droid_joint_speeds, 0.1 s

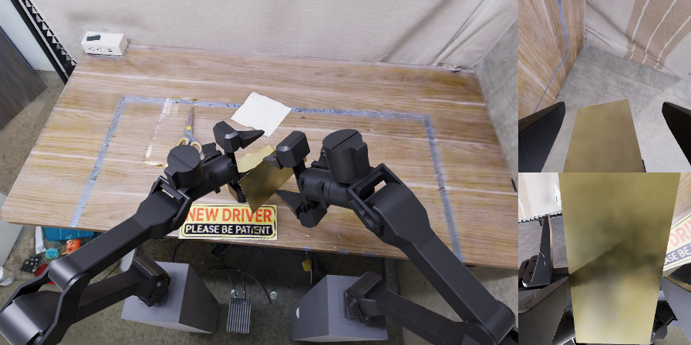R joints 41 56 61 -41 -17 90, 196 -19 280, 41 72 -55, -45 -37 -82, 77. L joints -32 58 31 23 19 -109, 269 10 258, 62 -78 -8, 33 16 93, 86. Camera -103 3 838, 48 1 -88, 7 -100 2

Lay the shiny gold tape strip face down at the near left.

[0.06, -0.12, -0.01, 0.05, -0.09, -0.02, 0.17, -0.16, -0.38, -0.51, 0.63, 0.12, -0.58, 0.00]
